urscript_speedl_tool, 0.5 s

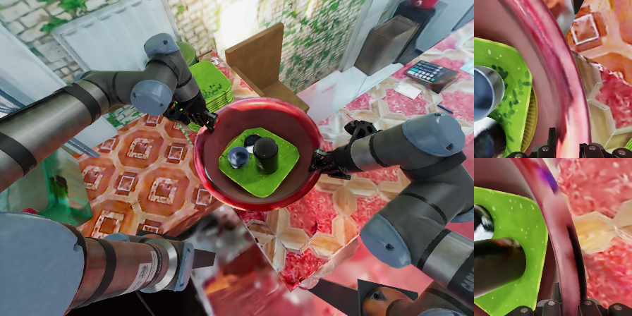R 181 578 247, -40 89 20, 79 45 -41, 13. L -163 576 421, 15 98 -8, -88 17 45, 21. Camera 962, -9 88 46, 99 10 0

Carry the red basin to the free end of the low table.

speedl(in_tool([-0.050, -0.116, -0.033, -0.01, 0.00, -0.02]), a=5) # right
rq_move(254) # right
speedl(in_tool([0.056, 0.074, -0.096, 0.00, 0.00, -0.01]), a=5) # left
rq_move(255) # left
